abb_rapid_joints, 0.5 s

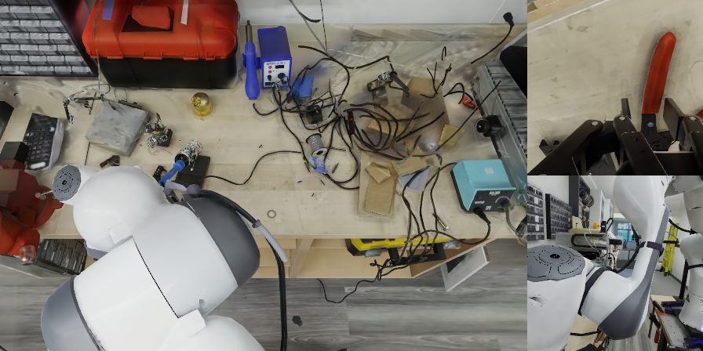R joints 31 35 6 -112 -43 150 93, 532 355 28, 29 -13 -95, 36 93 -2, 37. Camera 151 28 936, 45 0 -89, 0 -100 0
MoveAbsJ [30.6,35.3,5.8,-111.8,-43.3,150.3,93.5], vmax, fine, tool0;
g_MoveTo 36.5;

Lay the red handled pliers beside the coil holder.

MoveAbsJ [31.1,38.0,4.8,-109.9,-44.6,152.5,95.2], vmax, fine, tool0;
g_MoveTo 36.3;
